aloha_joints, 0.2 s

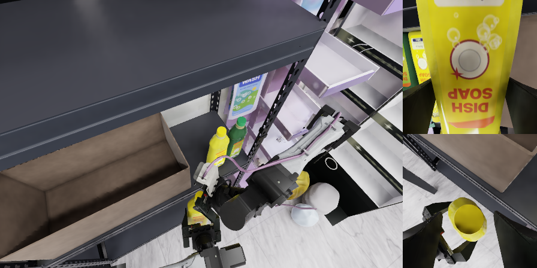R joints 100 69 60 -39 47 45, 52 -89 211, 63 58 -51, 63 -77 -10, 64. L joints -104 137 104 -59 -55 95, 45 -76 72, 79 -19 -58, 29 95 8, 79. Camera -86 -22 800, 48 -26 -84, -47 -88 0
[-1.812, 2.383, 1.822, -1.026, -0.955, 1.655, 0.91, 1.746, 1.201, 1.049, -0.686, 0.812, 0.789, 0.74]

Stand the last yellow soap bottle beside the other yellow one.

[-1.801, 2.355, 1.837, -1.035, -1.033, 1.656, 0.44, 1.746, 1.197, 1.046, -0.684, 0.813, 0.785, 0.74]
